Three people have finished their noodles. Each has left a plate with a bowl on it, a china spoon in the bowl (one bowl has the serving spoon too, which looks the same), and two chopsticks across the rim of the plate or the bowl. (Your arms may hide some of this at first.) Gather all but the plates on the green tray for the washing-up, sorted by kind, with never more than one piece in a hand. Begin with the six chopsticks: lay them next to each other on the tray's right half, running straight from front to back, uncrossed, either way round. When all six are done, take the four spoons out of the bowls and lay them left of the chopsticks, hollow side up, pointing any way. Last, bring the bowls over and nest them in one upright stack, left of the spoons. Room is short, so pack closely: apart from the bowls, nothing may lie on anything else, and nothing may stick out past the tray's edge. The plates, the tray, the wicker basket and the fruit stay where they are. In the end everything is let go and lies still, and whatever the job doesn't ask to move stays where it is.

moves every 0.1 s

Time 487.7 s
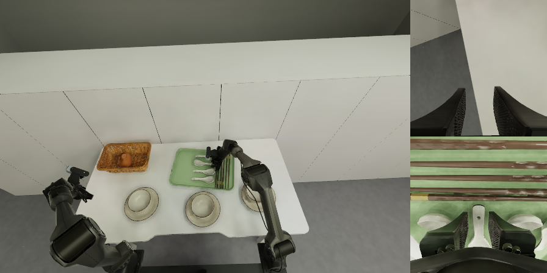C550 R501746397460591508486503401026 L345699338466588532588542479026

hold
hold
R500490500
R500480499
R495471496500501500500
R491465493
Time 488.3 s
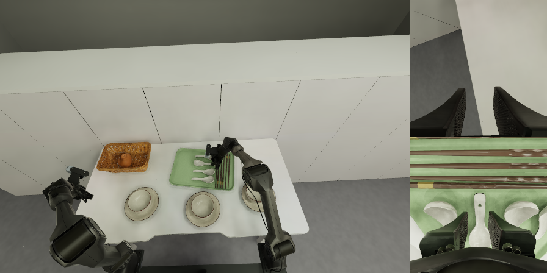C550 R500740397459591509485503401026 L345699338466588532588542479026

R483469488501504499500
R475474483500505498500
R469482480500506498500
R467488479500507498500
R467491480500508498500
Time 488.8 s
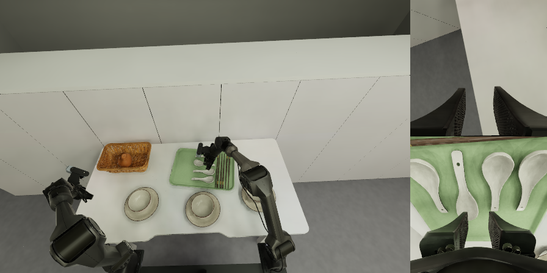C550 R489729390461591512478504402026 L345699338466588532588542479026

R467492481501508499500
R467492481501508500500
R467493481501508500500
R467493482502508500509
R467493482502508500509
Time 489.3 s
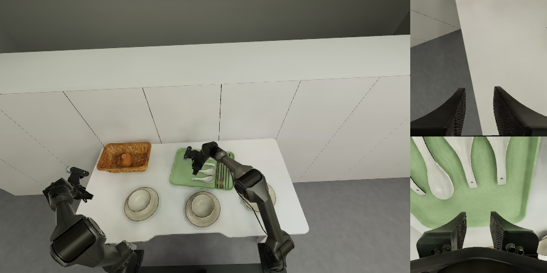C550 R474725382462591517468504405032 L345699338466588532588542479026

R466494482502508501505
R466494482502508502500
R465494482502508502500
R465493482502507503500
R464493483503507503500
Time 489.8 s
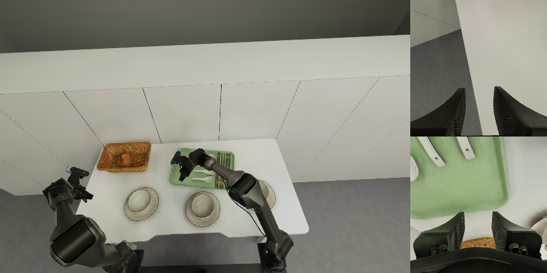C550 R459723373462590521458504409034 L345699338466588532588542479026

R463493484503507504500
R463494484503507504500
R463497484502507504500
R463500483502507504500
R463501483502507504500
